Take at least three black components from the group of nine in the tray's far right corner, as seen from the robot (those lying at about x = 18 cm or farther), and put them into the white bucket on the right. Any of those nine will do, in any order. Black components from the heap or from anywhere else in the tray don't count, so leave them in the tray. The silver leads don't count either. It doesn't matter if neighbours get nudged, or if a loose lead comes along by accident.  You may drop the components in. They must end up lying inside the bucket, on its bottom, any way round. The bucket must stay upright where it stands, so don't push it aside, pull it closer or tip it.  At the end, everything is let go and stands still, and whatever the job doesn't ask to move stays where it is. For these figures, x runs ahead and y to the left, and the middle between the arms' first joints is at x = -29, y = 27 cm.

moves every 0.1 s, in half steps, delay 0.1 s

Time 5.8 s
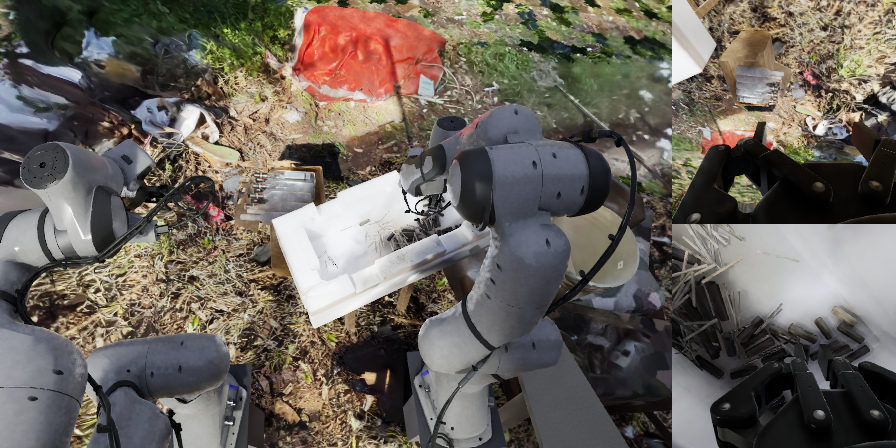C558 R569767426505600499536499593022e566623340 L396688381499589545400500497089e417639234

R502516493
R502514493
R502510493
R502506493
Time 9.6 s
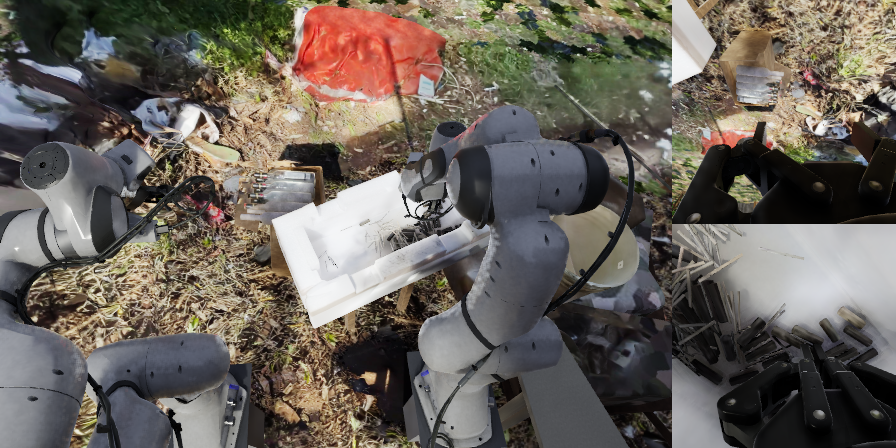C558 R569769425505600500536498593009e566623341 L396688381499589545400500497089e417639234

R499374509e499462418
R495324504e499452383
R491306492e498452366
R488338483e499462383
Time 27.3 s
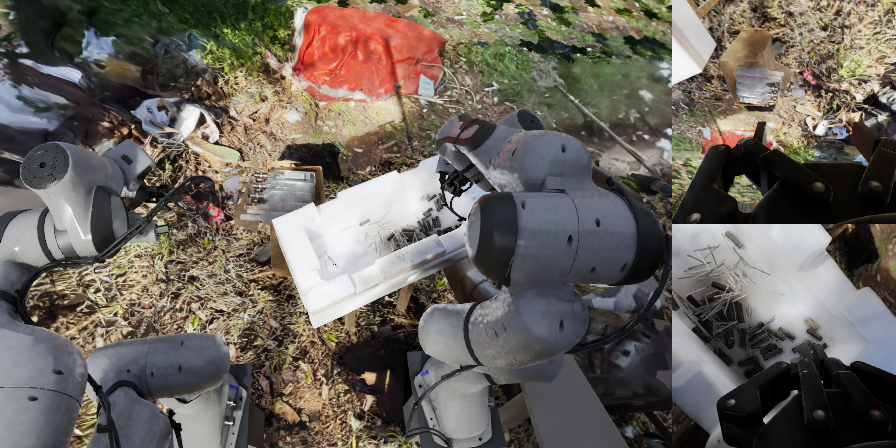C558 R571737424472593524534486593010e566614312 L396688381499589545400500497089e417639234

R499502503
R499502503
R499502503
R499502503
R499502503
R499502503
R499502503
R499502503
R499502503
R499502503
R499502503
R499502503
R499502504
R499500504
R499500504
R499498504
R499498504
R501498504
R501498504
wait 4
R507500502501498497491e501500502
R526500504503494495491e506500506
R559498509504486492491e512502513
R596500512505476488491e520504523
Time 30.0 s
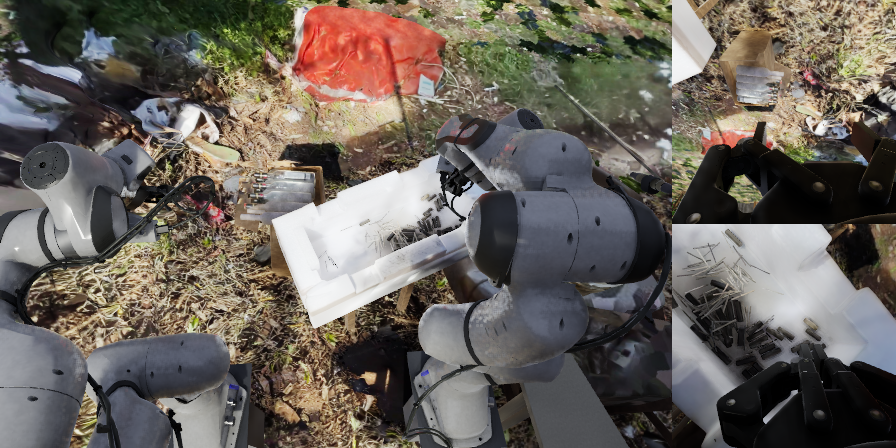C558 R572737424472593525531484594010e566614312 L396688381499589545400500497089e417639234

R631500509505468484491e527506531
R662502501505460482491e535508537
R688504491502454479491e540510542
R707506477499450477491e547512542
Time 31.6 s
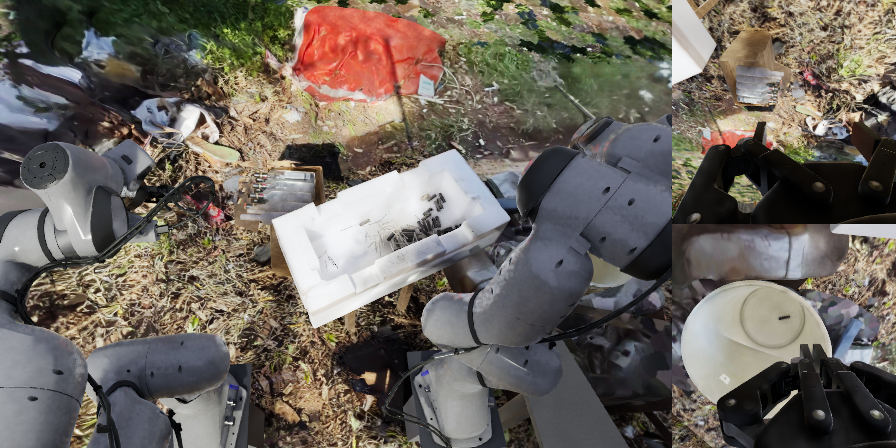C558 R660739402492599508458489590009e586619325 L396688381499589545400500497089e417639234

R496496499
R496496499
R496496499
R497496499
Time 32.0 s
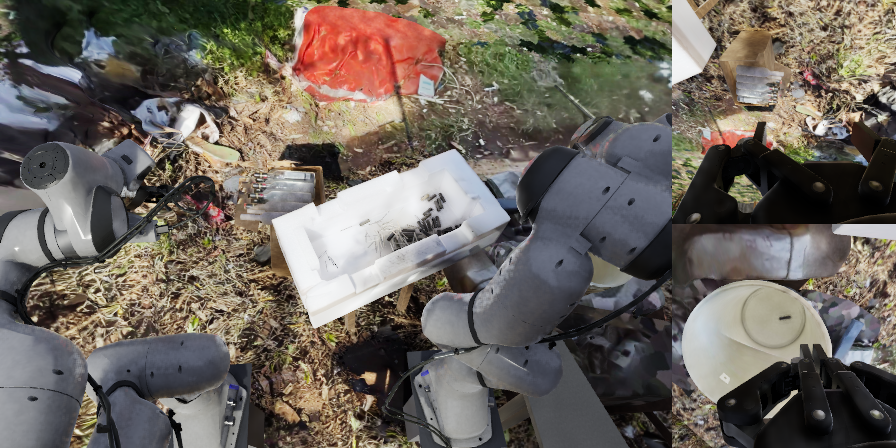C558 R659739402492599508457490590009e586619325 L396688381499589545400500497089e417639234

hold
hold
hold
hold
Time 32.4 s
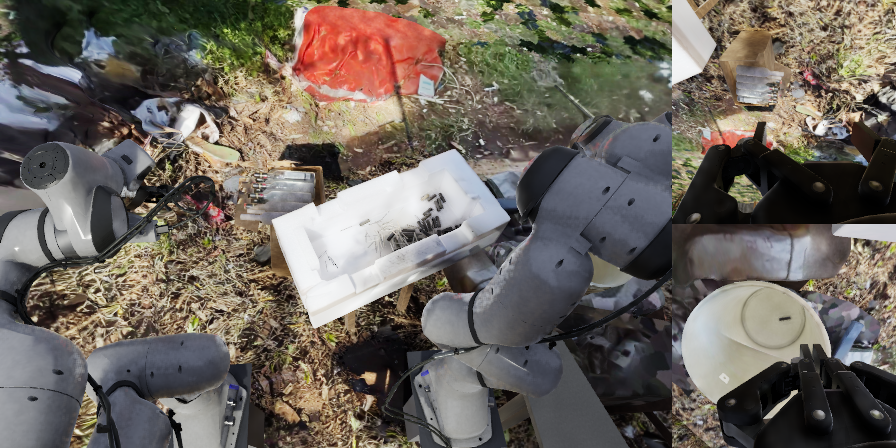C558 R659739402492599507456490589009e586619325 L396688381499589545400500497089e417639234

hold
hold
hold
R498498501500500500540
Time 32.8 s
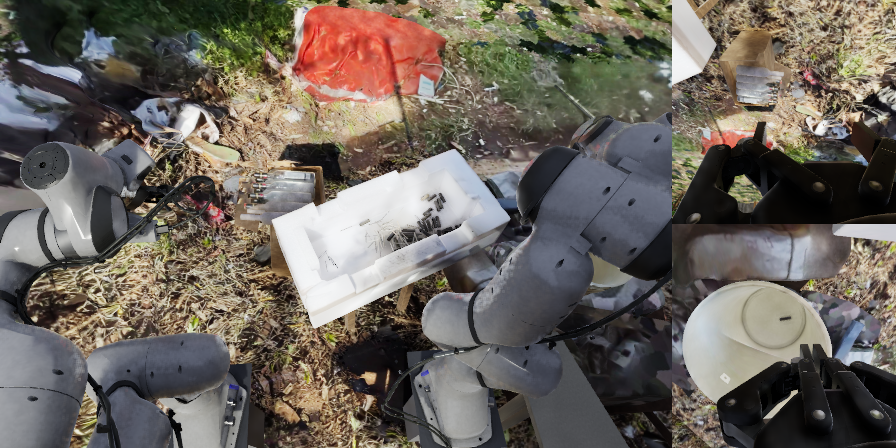C558 R659739401492599507457490589009e586619325 L396688381499589545400500497089e417639234

R498498501500500500540
R498498501500500500540
R500498500500500500538
R500498500500500500529
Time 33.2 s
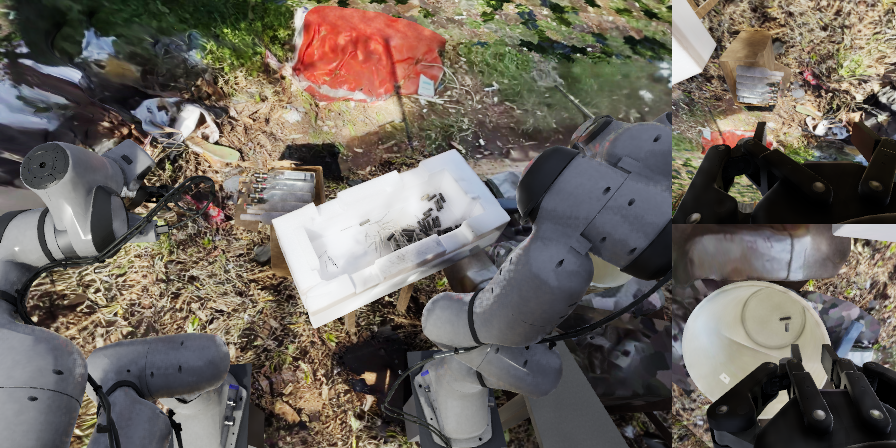C558 R659739401492599507456490589039e586619325 L396688381499589545400500497089e417639234

R500498500500500500520
R499498498500500500510
hold
hold
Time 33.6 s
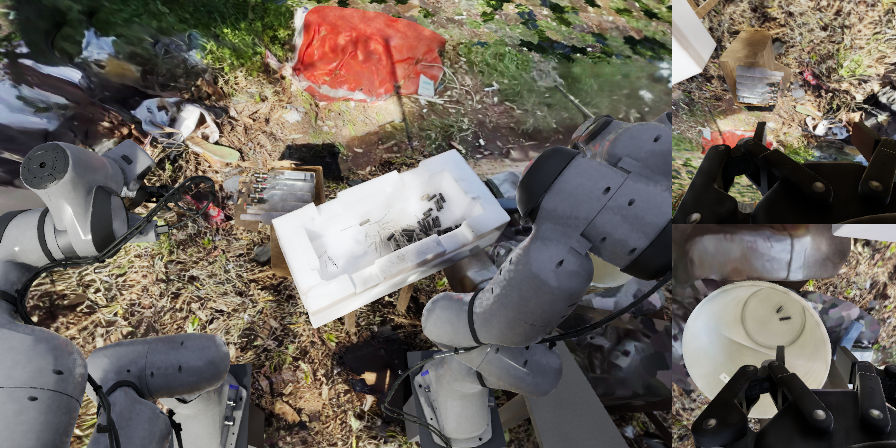C558 R659738402492599507456490589059e586619325 L396688381499589545400500497089e417639234

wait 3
R488502508500494500500e496500501
R455502529501474497500e488498502
R404502562503446495500e473494502
R343502594504414492500e458490501
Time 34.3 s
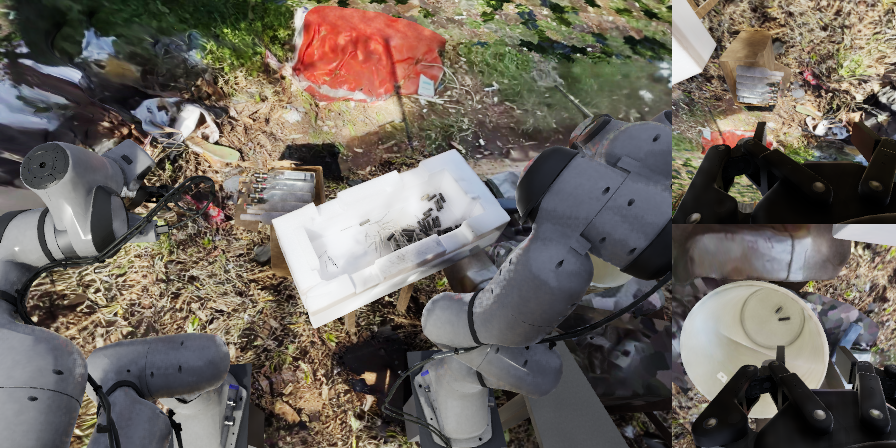C558 R656738404492599507448490585058e584619325 L396688381499589545400500497089e417639234

R285502610505388490500e444488495
R243502608507368487500e435484487
R310502570507400489500e451488484
R302502556511392488500e450486476
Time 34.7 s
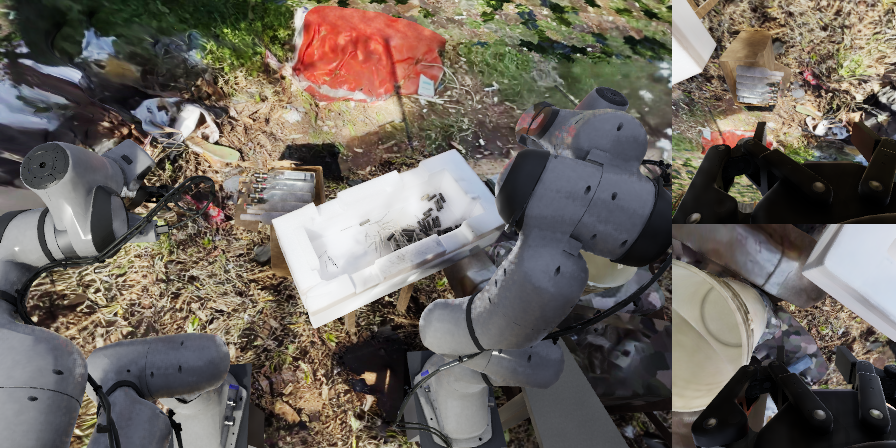C558 R627738419492600503414492550058e578618326 L396688381499589545400500497089e417639234

R292504538512380486500e452486469
R262504529512364486500e449486464
R244504518512362486500e449486459
R263504501513372488500e458488459
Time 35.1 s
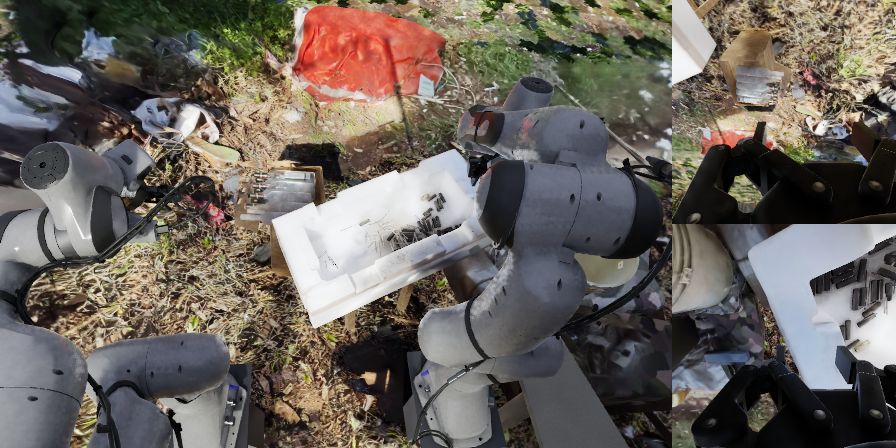C558 R594738426496600501400496491058e571616324 L396688381499589545400500497089e417639234

R316504489513394489500e468490460
R384504484511426494500e482492468
R446502490510456497500e493496477
R484502497508478500500
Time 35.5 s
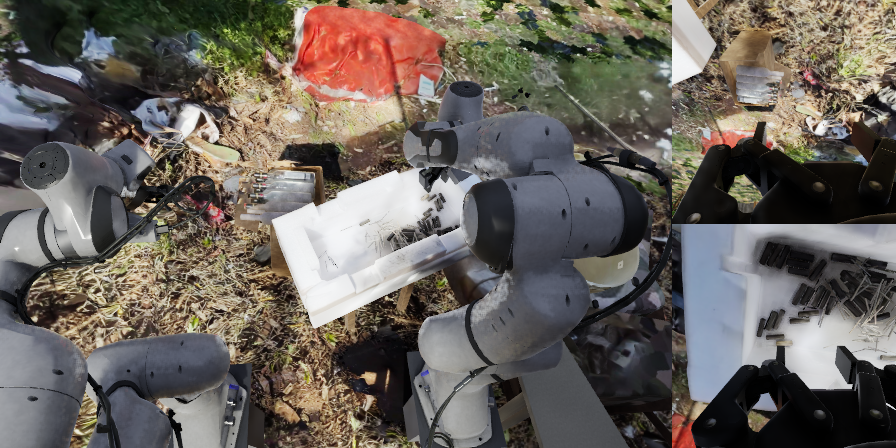C558 R565738425500600503417501444058e566615320 L396688381499589545400500497089e417639234

R501502502508488500500
R503504503506494500500
R499504504507496502500
R497504505507496502500
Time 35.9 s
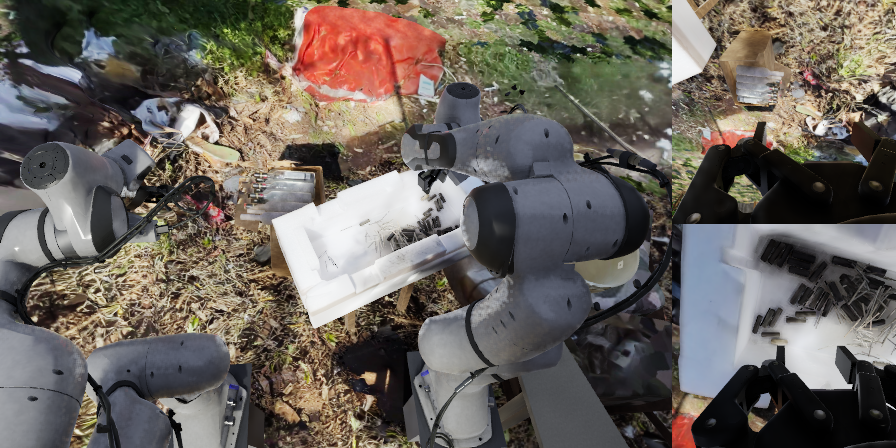C558 R564738425500600503421502439058e565615318 L396688381499589545400500497089e417639234

R495504504507498502500
R494502502
R494500500
hold
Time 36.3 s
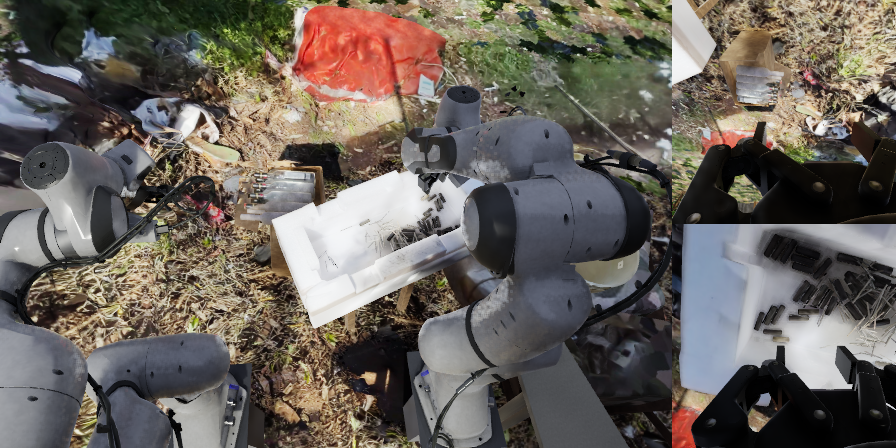C558 R564739425500600506422504438058e566615318 L396688381499589545400500497089e417639234

hold
hold
hold
hold
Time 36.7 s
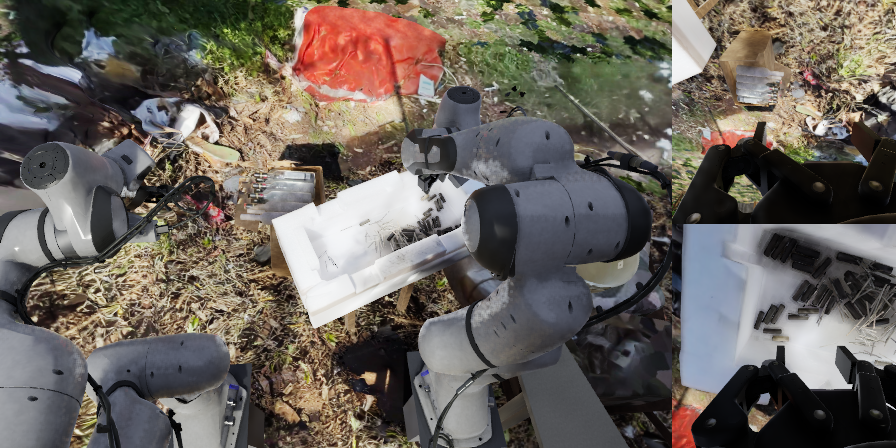C558 R564738425500600507422504438058e566615318 L396688381499589545400500497089e417639234

hold
R499526503498500501488
R501550504498500501488
R502572508498500501490
R501588510
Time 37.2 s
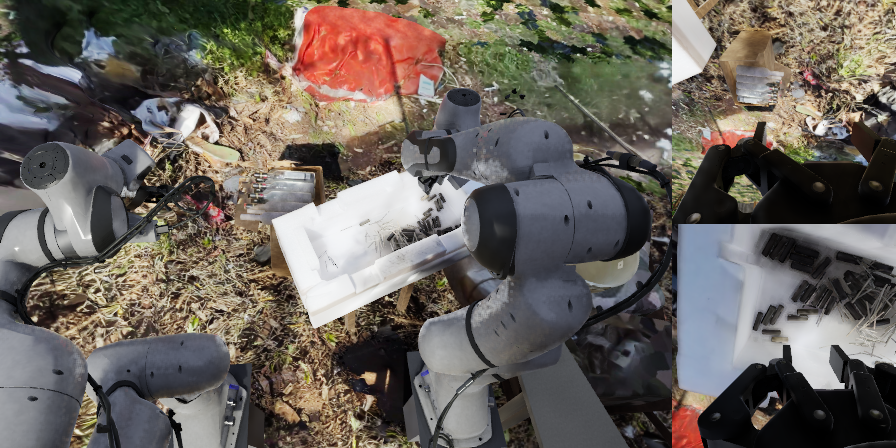C558 R564741425500600507421504438046e565615319 L396688381499589545400500497089e417639234

R502594514496500501500
R502594514
R503590516
R503582516497500503500
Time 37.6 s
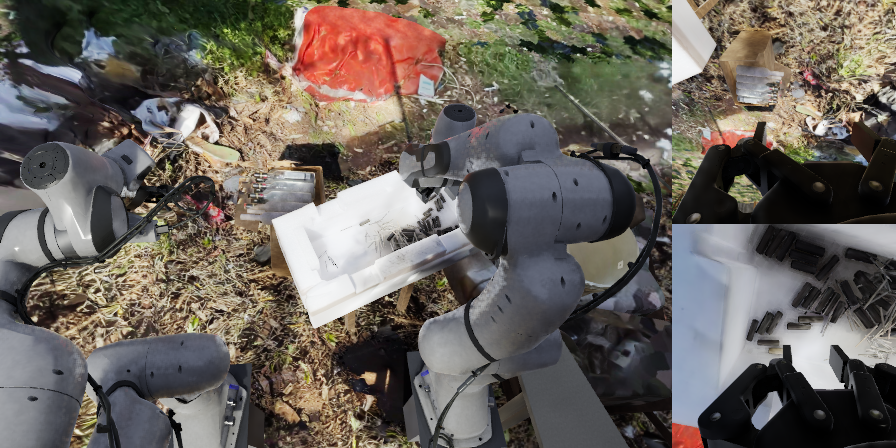C558 R564754425499600506421503439046e565617328 L396688381499589545400500497089e417639234

R502568514
R502556514
R503546516
R501538516
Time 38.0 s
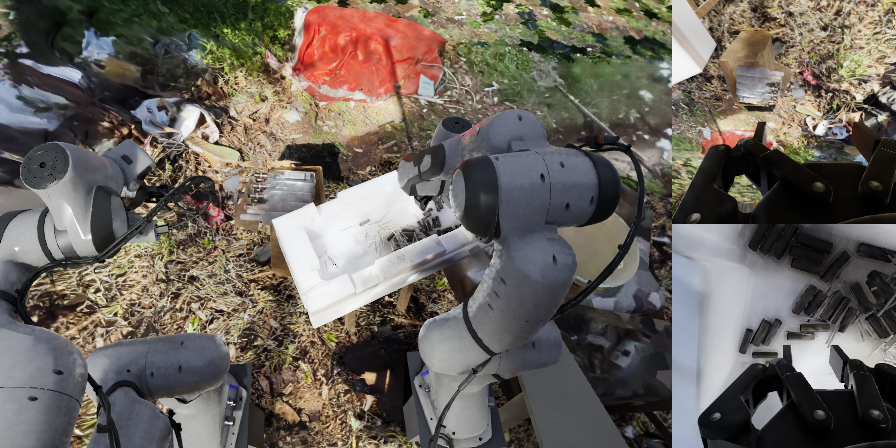C558 R564762425498600505421502439046e565620334 L396688381499589545400500497089e417639234

R501532516
R501530516
R501528516
R499526517
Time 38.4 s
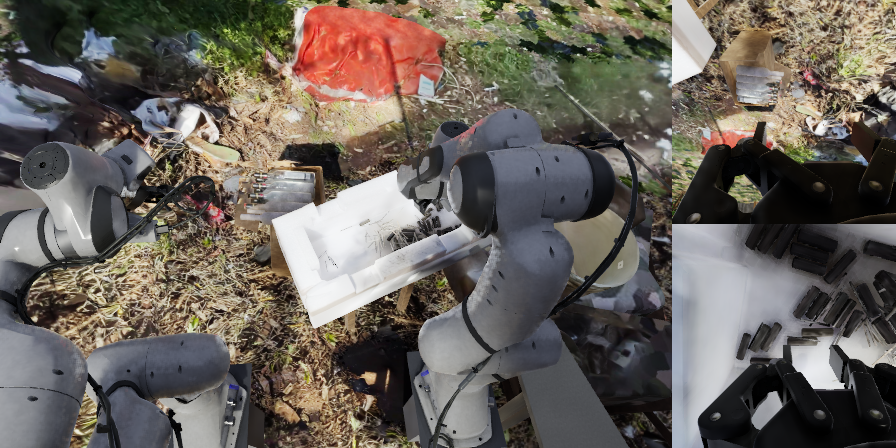C558 R564765425498600505421502439046e565621337 L396688381499589545400500497089e417639234

R499528517
R499526517
R499524517
R499520517
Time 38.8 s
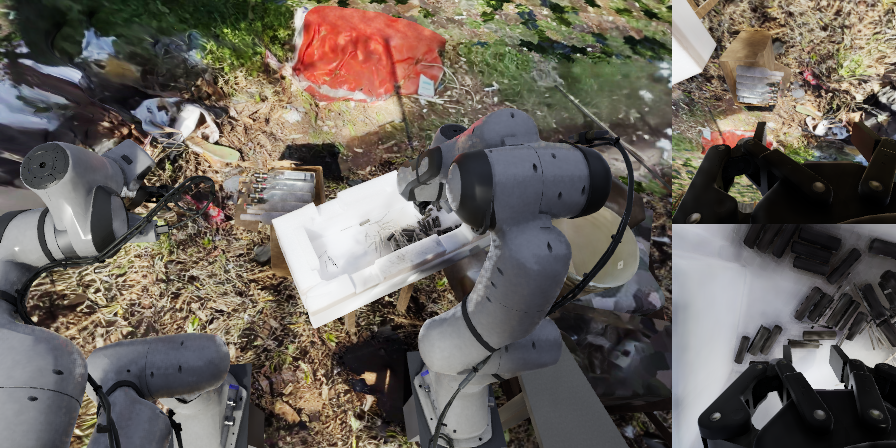C558 R564767425498600505421502439046e565622339 L396688381499589545400500497089e417639234

R499516517
R499512517
R498510515
R498510513
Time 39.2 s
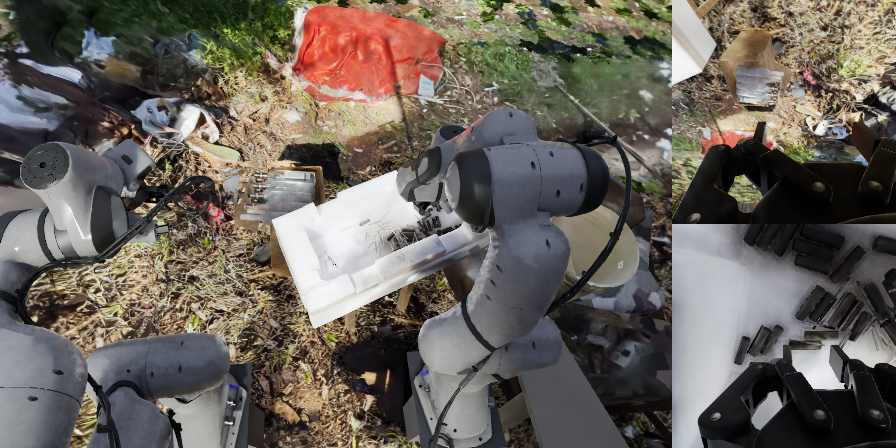C558 R564768426498600505421502439046e565622340 L396688381499589545400500497089e417639234

R499508509
R499506504
hold
hold
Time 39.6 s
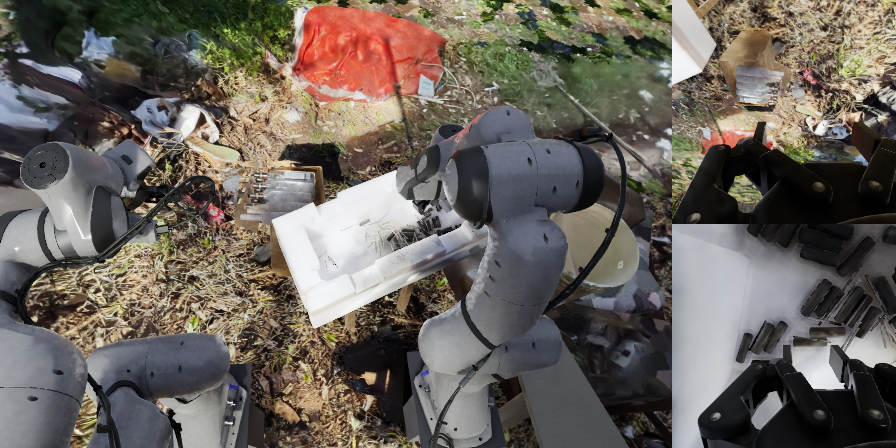C558 R564770428498600505421502438046e565624342 L396688381499589545400500497089e417639234

R499496496
R499496496
R499496496
R501496496
R501496496
R501496496
R501496496
R501496496
R501496496
R501496496
R501496496
R500498494
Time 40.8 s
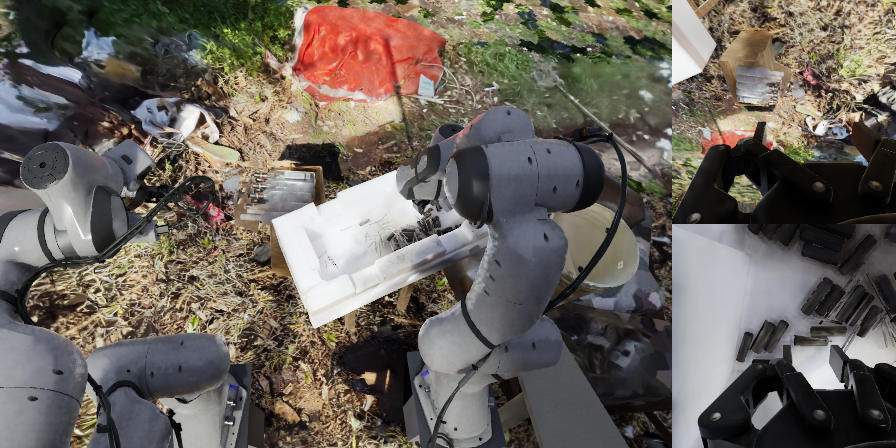C558 R564770428498600505421501438046e565624342 L396688381499589545400500497089e417639234

R500498494
R501500496
R501500496
hold
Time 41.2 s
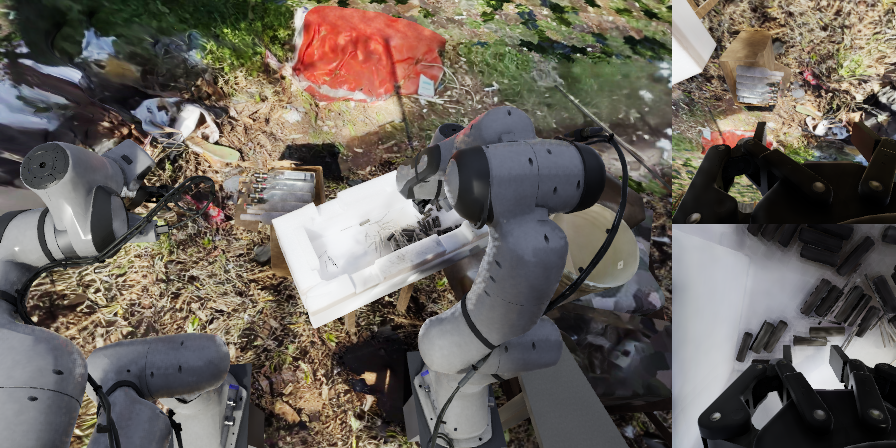C558 R564769428498600505421501438046e565623342 L396688381499589545400500497089e417639234

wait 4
R501506502
R501512502
R501516502
R501518502
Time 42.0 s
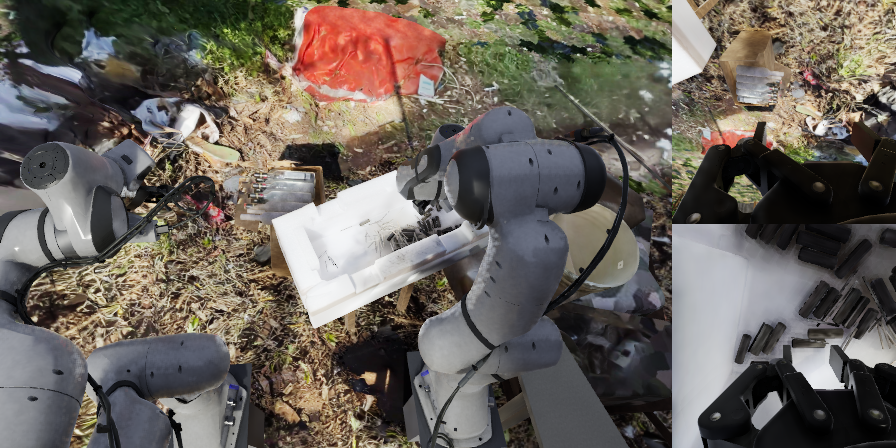C558 R564770427498600504421501438046e565623342 L396688381499589545400500497089e417639234

R499518504
R500518506
R500518508
R501516510
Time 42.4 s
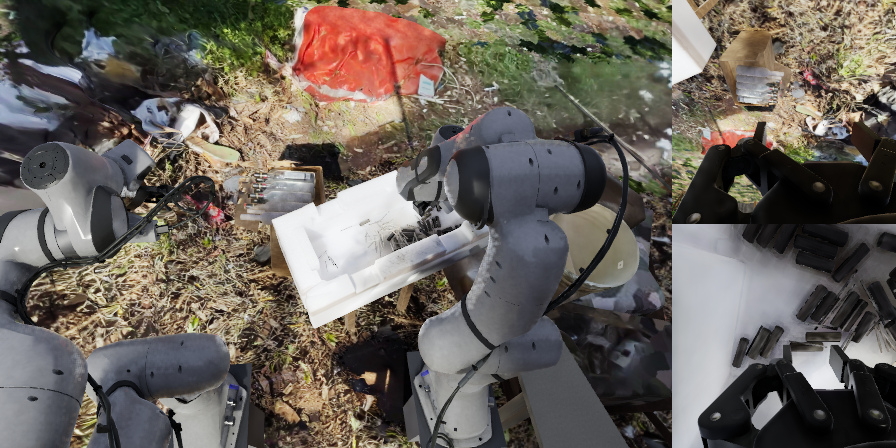C558 R564770426498600504421501438046e565623342 L396688381499589545400500497089e417639234

R499516511
R499516511
R499516511
R500514513
R500510513
R499506511
R499502509
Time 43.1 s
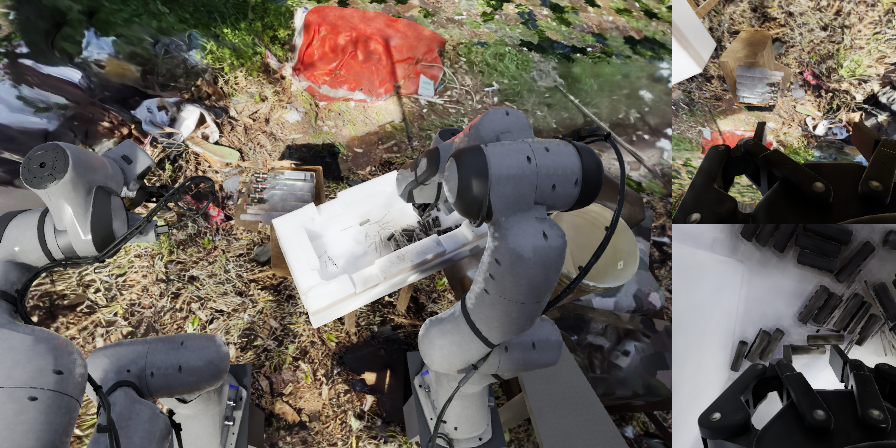C558 R564772426498600504421501439046e565624343 L396688381499589545400500497089e417639234

R498500507
R499500504
hold
hold
